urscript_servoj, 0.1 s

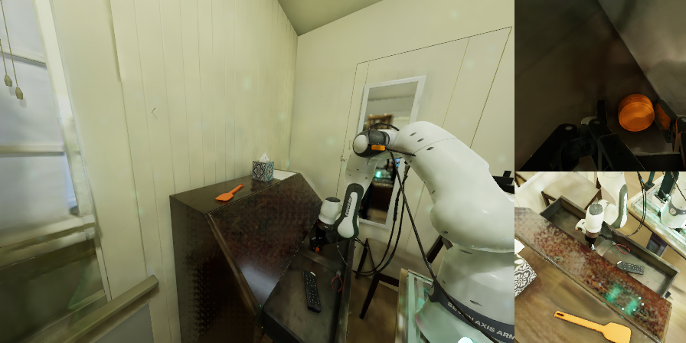R joints -37 47 -1 -128 -48 185 35, 446 -242 24, 15 -5 -99, 40 91 2, 48. Camera 159 568 642, 70 -68 -19, -69 -72 4
servoj([-0.6444, 0.8160, -0.0101, -2.2323, -0.8326, 3.2323, 0.6183])
rq_move(115)

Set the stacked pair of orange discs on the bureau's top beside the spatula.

servoj([-0.6439, 0.8152, -0.0113, -2.2328, -0.8325, 3.2330, 0.6185])
rq_move(156)
